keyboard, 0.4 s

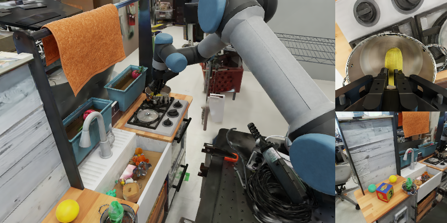R -53 594 1054, -13 98 11, -63 1 -78, 9. Camera 664, 0 56 83, 100 0 0

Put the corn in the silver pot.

> r4 s1 z25
